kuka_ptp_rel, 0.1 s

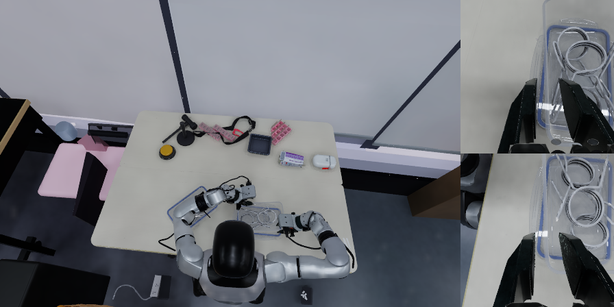R joints -43 -107 63 -18 46 -13 59, 172 -180 100, -8 62 -78, 100 10 -2, 23. L joints -70 32 -50 -5 -42 58 -34, 282 -65 102, 7 -70 -71, -100 -9 0, 22. Camera -98 10 1175, 49 3 -87, 6 -100 1

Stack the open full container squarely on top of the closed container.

R: PTP_REL {A1 0.34, A2 0.70, A3 0.35, A4 0.33, A5 -0.64, A6 -0.14, A7 -0.60}
R: GRIP(24.3)
L: PTP_REL {A1 0.59, A2 -0.11, A3 -0.37, A4 0.28, A5 0.47, A6 -0.72, A7 0.08}
L: GRIP(22.3)
